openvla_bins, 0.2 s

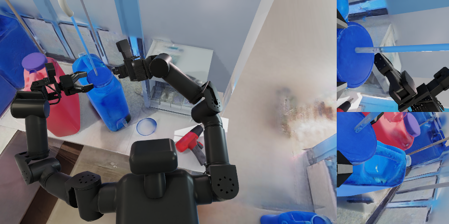R -263 -204 988, -69 -12 71, 67 -46 58, 0. L -377 -153 961, 83 -32 45, 52 74 -44, 77. Camera 1185, 0 -52 -85

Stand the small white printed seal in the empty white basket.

153 131 135 131 135 139 0 108 138 122 128 128 129 222
